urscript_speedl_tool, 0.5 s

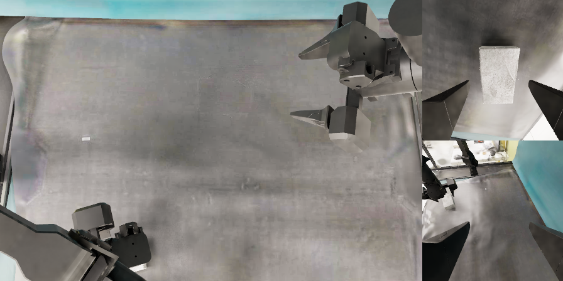R 115 500 237, -76 63 16, 19 -1 98, 86. L -201 744 3, -2 100 1, 28 2 -96, 86. Camera 803, -3 95 30, 100 3 0

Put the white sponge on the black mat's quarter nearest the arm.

speedl(in_tool([0.000, 0.000, 0.000, 0.00, 0.00, 0.00]), a=5) # right
rq_move(0) # right
speedl(in_tool([-0.002, -0.002, -0.128, 0.00, 0.00, 0.00]), a=5) # left
rq_move(2) # left
